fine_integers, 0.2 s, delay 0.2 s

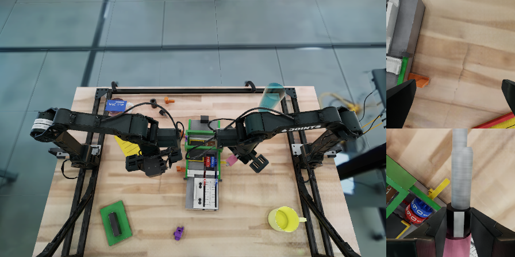R -15 -152 158, -2 2 -100, -76 -65 0, 20. L -62 140 165, -28 -11 -95, -21 98 -5, 80. Camera -262 10 937, 42 0 -91, 0 -100 -1
-1459,-15164,15848,-28480,13051,338,1988,-6208,14008,16477,2827,-28270,1182,7991

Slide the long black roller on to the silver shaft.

-1459,-15173,15842,-28482,13052,336,0,1655,11831,14902,6999,-28240,1204,8100
